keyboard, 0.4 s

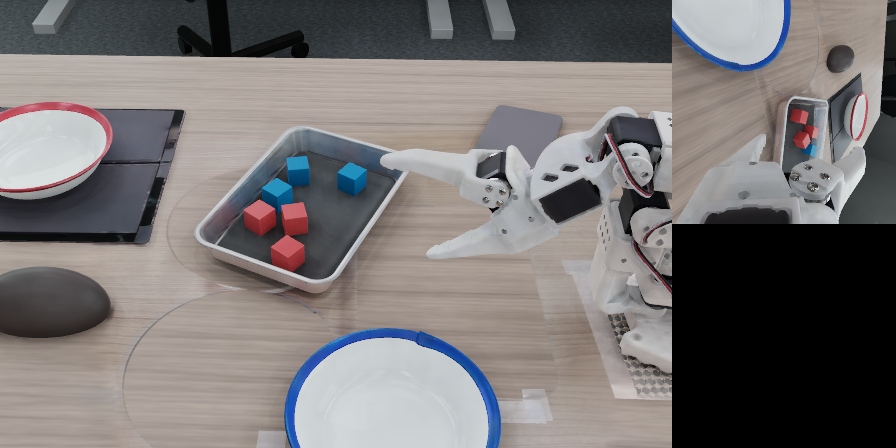R 67 387 431, -77 63 8, -61 -77 19, 72. Camera 465, 0 66 75, 100 0 0

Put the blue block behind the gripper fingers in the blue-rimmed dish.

> a6 r2 w18 k9 e12 l4 x45
